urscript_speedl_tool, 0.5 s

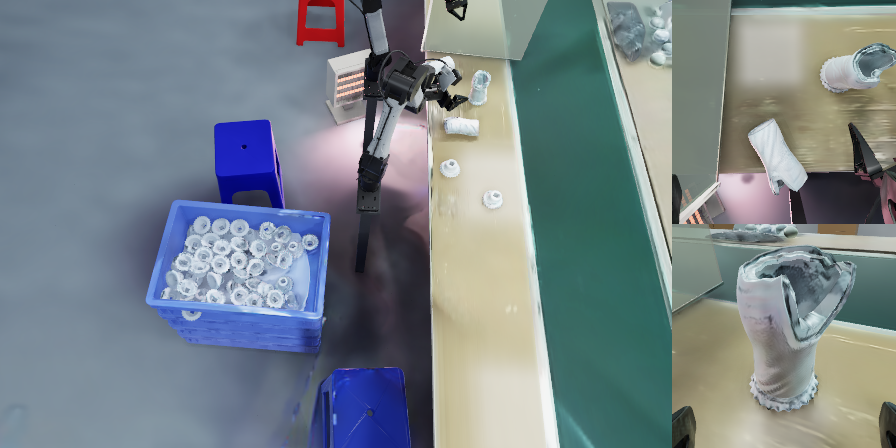R 449 1303 1221, 92 23 33, 33 3 -94, 90. L 421 1074 1378, 47 88 -4, -7 0 -100, 98. Camera 1389, 0 89 46, 100 0 0

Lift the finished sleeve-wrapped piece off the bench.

speedl(in_tool([-0.008, -0.004, 0.069, 0.00, 0.01, 0.02]), a=5) # right
rq_move(25) # right
speedl(in_tool([0.000, 0.000, 0.000, 0.00, 0.00, 0.00]), a=5) # left
rq_move(0) # left
